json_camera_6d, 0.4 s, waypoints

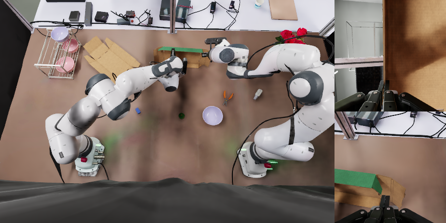R 279 -385 1218, -4 -32 95, 100 -8 1, 1. L 42 -428 1271, 6 -84 54, -1 54 84, 4. Camera 1219, -1 -32 -95
{"right": {"position": [0.279, -0.385, 1.218], "rotation": [-0.072, -0.944, -0.323, 0.997, -0.080, 0.012], "gripper": 0.001}, "left": {"position": [0.042, -0.428, 1.271], "rotation": [0.998, 0.052, -0.023, -0.008, 0.536, 0.844], "gripper": 0.004}}

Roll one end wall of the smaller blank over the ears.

{"right": {"position": [0.279, -0.453, 1.232], "rotation": [-0.094, -0.987, -0.127, 0.995, -0.098, 0.022], "gripper": 0.002}, "left": {"position": [0.041, -0.420, 1.273], "rotation": [0.998, 0.062, -0.023, -0.016, 0.573, 0.820], "gripper": 0.000}}
